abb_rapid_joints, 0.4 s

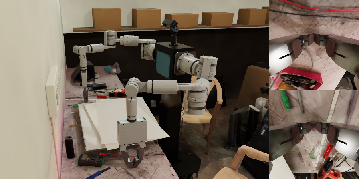R joints 1 61 -1 -46 91 91 29, 604 -438 17, 0 0 -100, -25 -97 0, 25. L joints -6 43 8 -76 -95 88 68, 553 562 4, -1 0 -100, -99 14 1, 15. Torso joints 169. Base. Camera 975 1635 876, -35 -87 -34, -93 37 0
T_ROB_R: MoveAbsJ [0.9,61.2,-0.6,-45.5,90.7,90.5,29.0], vmax, fine, tool0;
T_ROB_R: g_MoveTo 24.8;
T_ROB_L: MoveAbsJ [-5.9,43.2,8.0,-75.7,-95.1,88.0,67.6], vmax, fine, tool0;
T_ROB_L: g_MoveTo 15.1;
Set_torso [169.2];
Set_base [0.0,0.0,0.0];

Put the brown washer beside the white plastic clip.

T_ROB_R: MoveAbsJ [2.2,62.0,-0.3,-44.2,90.8,92.1,28.4], vmax, fine, tool0;
T_ROB_L: g_MoveTo 15.2;
